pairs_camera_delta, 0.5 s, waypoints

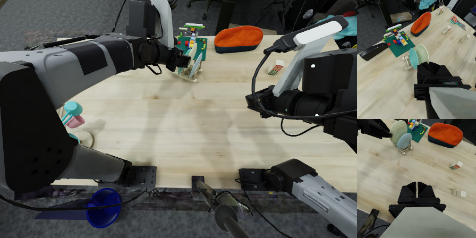R 229 -76 431, -19 -32 93, 92 -39 6, 4. L 30 -224 505, 67 -22 71, 66 61 -44, 4. Camera 532, -3 -38 -93

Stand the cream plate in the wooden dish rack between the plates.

R: position x=+0 y=+0 z=+0 rotation rx=+0.0 ry=+0.1 rz=+0.1 grip=-1 | L: position x=+2 y=+1 z=+15 rotation rx=+0.4 ry=+0.4 rz=-0.1 grip=-4
